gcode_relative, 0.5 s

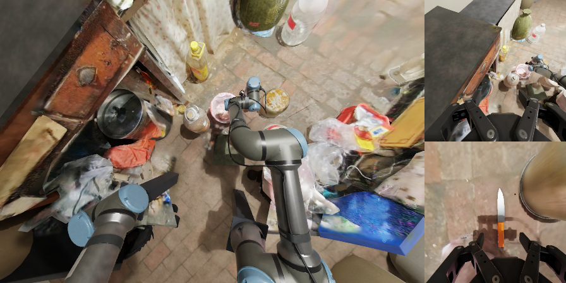R 806 -199 77, 4 -3 -100, -51 -86 0, 84. L 379 368 928, 48 0 -88, -2 -100 -1, 88. Camera 390 -126 1097, 2 13 -99, 22 -97 -12

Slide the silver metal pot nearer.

T1 G91 G1 X79.6 Y-68.1 Z127.1 A-3.3 B-8.4 C-10.5 S84.1
